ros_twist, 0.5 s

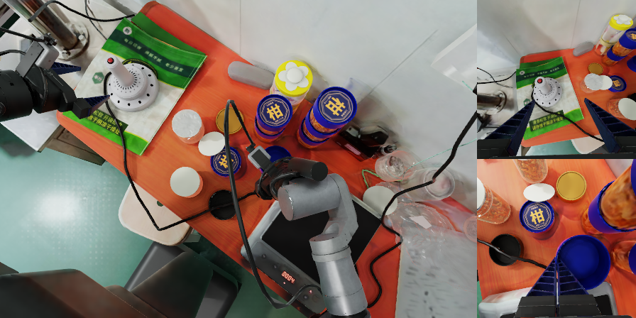R 425 -66 79, 11 42 -90, 97 -26 0, 4. L 371 395 258, 70 -15 -69, -21 -98 0, 103. Camera 293 -59 885, 16 10 -98, 52 -85 0

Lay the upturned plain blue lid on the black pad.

right_twist: {linear: {x: -0.016, y: 0.000, z: 0.036}, angular: {x: 0.00, y: 0.00, z: 0.00}}
right_gripper: {position: 0.000}
left_twist: {linear: {x: 0.000, y: 0.000, z: 0.000}, angular: {x: 0.00, y: 0.00, z: 0.00}}
left_gripper: {position: 0.103}
